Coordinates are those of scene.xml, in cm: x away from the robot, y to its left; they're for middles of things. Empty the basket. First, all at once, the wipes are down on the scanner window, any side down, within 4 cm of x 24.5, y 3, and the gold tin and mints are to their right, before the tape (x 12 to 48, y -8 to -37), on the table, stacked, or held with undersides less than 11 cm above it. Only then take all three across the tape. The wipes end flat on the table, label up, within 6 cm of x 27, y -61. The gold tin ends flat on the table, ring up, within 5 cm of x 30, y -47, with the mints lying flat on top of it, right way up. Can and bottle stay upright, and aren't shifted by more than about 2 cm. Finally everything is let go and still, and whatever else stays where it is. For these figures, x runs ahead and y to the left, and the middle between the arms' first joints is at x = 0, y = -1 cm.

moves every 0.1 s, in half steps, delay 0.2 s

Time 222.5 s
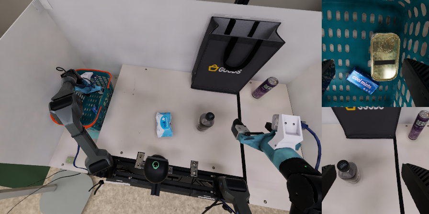C565 R582626295507565576599502489094 L395716369511599512599490494094

L501502506
L501502506
L503502506
L503502506
L501500504
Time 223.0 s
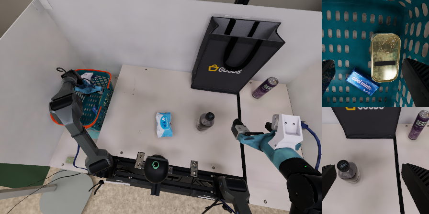C565 R582626295507565576599502489094 L395717369511599513599490494094

hold
hold
hold
hold
L504516499499500494484
L506534499499502490484
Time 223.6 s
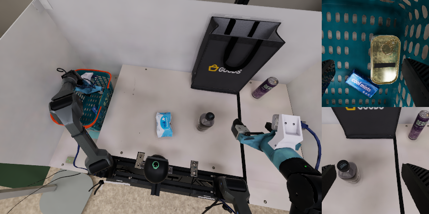C565 R582626295507565576599502489094 L395717370511598514599489494094

L506554499498502488492
L504562501500502488500
L504556499501500492500
L503548495
L499538490
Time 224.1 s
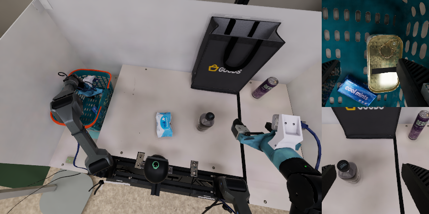C565 R582626295507565576599502489094 L397726369518597513598483493078

L496538484
L482538486
L472536488
L464536489
L454536488494502503500
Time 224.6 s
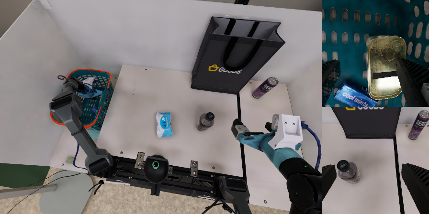C565 R582626295507565576599502489094 L397728369521597516598480494079

L450536487494502503500
L449536485495502505500
L453532484493502505500
L460528485492502503500
L472514488492502503500
